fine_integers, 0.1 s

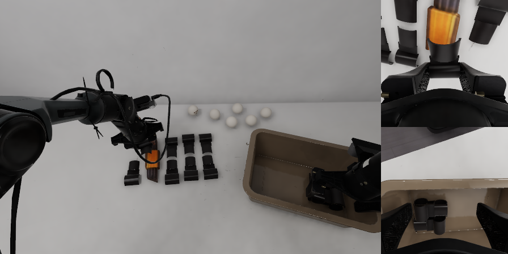R 212 -282 116, 9 7 -99, 30 95 9, 98. L 418 179 59, 28 -9 -96, -24 96 -16, 42. Camera 17 31 586, 66 1 -75, 0 -100 -2
21229,-28227,11584,4680,30244,1265,9833,41842,17921,5942,-3753,28373,-1788,4178

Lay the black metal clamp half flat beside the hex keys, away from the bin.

24100,-31426,11022,4551,29487,-1302,9856,45641,21767,5401,-1249,27266,96,3542
